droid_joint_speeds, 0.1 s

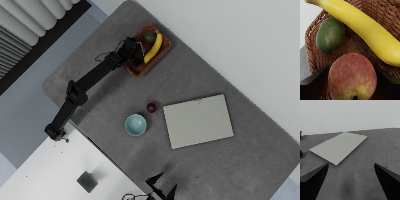R joints 1 1 1 -11 1 6, 240 -306 128, 98 -1 -21, -3 -100 -9, 88. L joints -2 151 134 -28 -1 39, 672 290 41, 69 0 -72, -47 -76 -45, 78. Camera 382 -54 1199, 9 8 -99, 67 -75 0

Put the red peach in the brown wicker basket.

[0.00, 0.00, 0.00, 0.00, 0.00, 0.00, 0.00, 0.00, -0.03, -0.05, 0.11, -0.02, -0.01, 0.10]
